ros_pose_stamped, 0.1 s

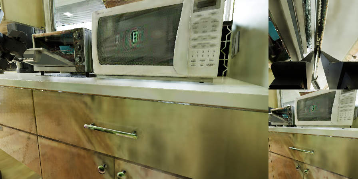R 268 191 91, 73 41 -55, -57 -8 -82, 12. Camera -45 -595 57, 86 49 -16, 49 -87 0
pose: {position: {x: 0.2683, y: 0.1905, z: 0.0910}, orientation: {x: -0.709, y: 0.522, z: -0.192, w: 0.434}}
gripper: {position: 0.0115}

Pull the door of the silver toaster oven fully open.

pose: {position: {x: 0.2671, y: 0.1881, z: 0.0730}, orientation: {x: -0.709, y: 0.522, z: -0.200, w: 0.431}}
gripper: {position: 0.0064}
